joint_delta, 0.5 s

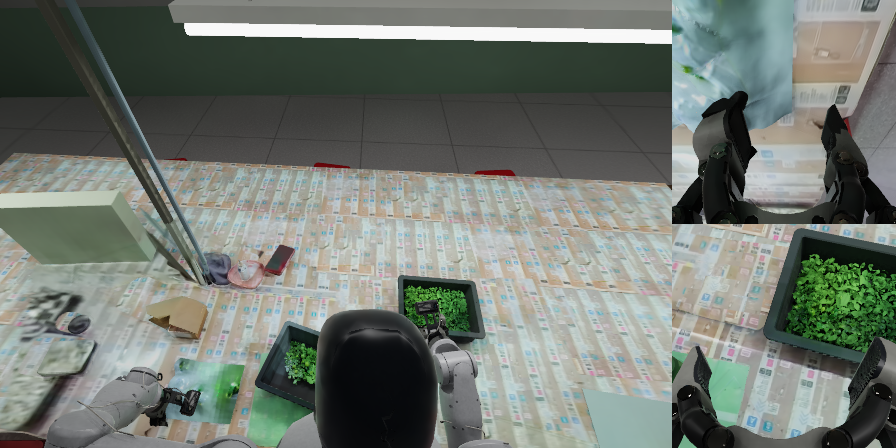R joints -89 -80 92 -127 -77 -4 64, 459 -236 234, 82 14 -56, 16 -99 0, 121. L joints -47 -9 94 -82 94 -34 16, 219 601 64, 0 0 -100, -100 8 0, 58. Camera -62 32 1298, 67 1 -74, 1 -100 -1

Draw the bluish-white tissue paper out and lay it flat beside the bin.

L271357783440408553554514
